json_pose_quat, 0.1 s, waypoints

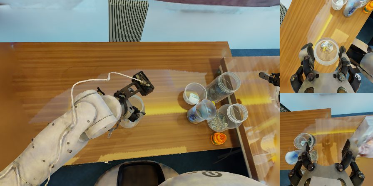R 467 -447 260, 71 0 -70, 0 -100 0, 111. L 359 101 213, 35 -52 -78, -83 -55 0, 77. Camera 153 186 873, 35 -15 -93, -5 -99 14
{"right": {"position": [0.467, -0.447, 0.260], "rotation": [0.001, -0.923, 0.000, -0.385], "gripper": 0.111}, "left": {"position": [0.359, 0.101, 0.213], "rotation": [0.157, 0.831, -0.447, 0.292], "gripper": 0.077}}

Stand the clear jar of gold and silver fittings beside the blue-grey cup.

{"right": {"position": [0.467, -0.446, 0.260], "rotation": [0.000, -0.923, -0.002, -0.384], "gripper": 0.112}, "left": {"position": [0.326, 0.037, 0.217], "rotation": [0.172, 0.815, -0.470, 0.293], "gripper": 0.053}}
